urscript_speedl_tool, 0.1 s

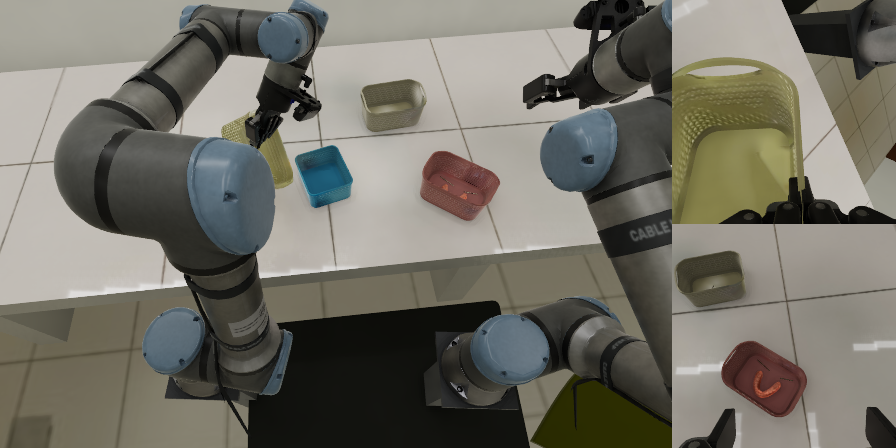R 376 498 523, 2 87 50, 100 -1 -3, 88. L -197 693 591, -46 79 -40, -34 -58 -74, 3. Camera 940, -1 87 49, 100 1 0

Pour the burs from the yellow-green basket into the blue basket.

speedl(in_tool([0.000, 0.000, 0.000, 0.00, 0.00, 0.00]), a=5) # right
rq_move(0) # right
speedl(in_tool([-0.180, 0.093, 0.140, 0.66, 1.05, 0.15]), a=5) # left
rq_move(255) # left
